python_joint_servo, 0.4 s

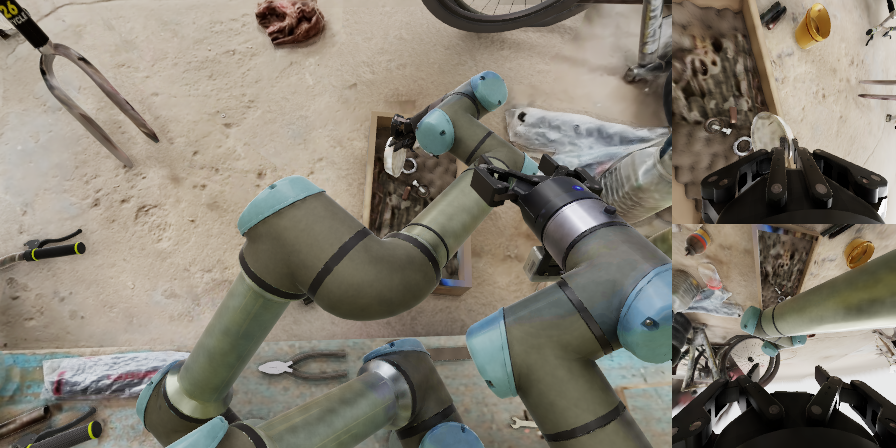R joints 22 -138 120 -101 -39 -50, 402 -252 618, 83 2 -56, 1 100 6, 88. L joints 44 -43 62 -99 -64 -23, 691 -180 218, 20 43 -88, 37 80 48, 13. Camera 102 27 1140, 38 -4 -92, -6 -100 3
right.servo_j([0.390, -2.412, 2.099, -1.762, -0.682, -0.875])
right.gripper.move(0.088)
left.servo_j([0.771, -0.748, 1.084, -1.734, -1.121, -0.399])
left.gripper.move(0.013)

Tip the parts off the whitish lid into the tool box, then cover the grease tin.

left.servo_j([0.784, -0.759, 1.097, -1.754, -1.144, -0.381])
left.gripper.move(0.000)
